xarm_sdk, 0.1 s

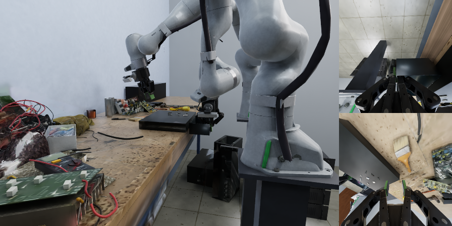R 559 -201 126, -23 -13 -97, 79 -60 -11, 44. L 202 -81 -2, -1 -30 -96, 100 3 -2, 3. Camera 98 987 275, 27 -94 -19, -96 -28 0
right.set_servo_cartesian([559.0, -200.7, 125.6, -173.7, 13.8, 54.6])
right.set_gripper_position(431)
left.set_servo_cartesian([201.7, -81.2, -1.8, -178.6, 17.2, 92.2])
left.set_gripper_position(28)

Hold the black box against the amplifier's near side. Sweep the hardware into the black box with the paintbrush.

right.set_servo_cartesian([573.4, -219.9, 104.1, -177.2, 0.2, 69.8])
right.set_gripper_position(424)
left.set_servo_cartesian([206.5, -84.3, 0.0, -179.0, 17.7, 92.2])
left.set_gripper_position(0)
